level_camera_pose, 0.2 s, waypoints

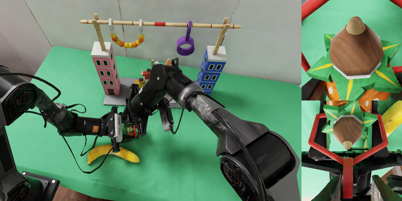R -72 570 264, -50 86 -9, 17 -1 -99, 29. L -60 674 273, 87 48 12, 13 1 -99, 57. Camera 724, 0 86 51, 100 0 0
R482642316450586491517499401029 L485669318587548512513501401057

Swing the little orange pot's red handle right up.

R485641317451587492516500401030 L485669318587548511513501401016
